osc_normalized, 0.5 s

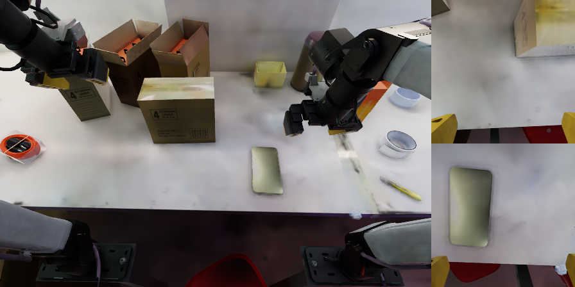R 261 -232 195, 23 1 -97, 5 -100 1, 94. L 298 299 312, 40 -9 -91, 1 -99 11, 83. Camera -83 0 570, 63 1 -78, 1 -100 -1

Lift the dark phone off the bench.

[-0.015, 0.387, -0.592, 0.009, 0.364, -0.058, -1.00, 0.096, -0.259, -0.050, -0.178, 0.122, 0.005, -0.57]
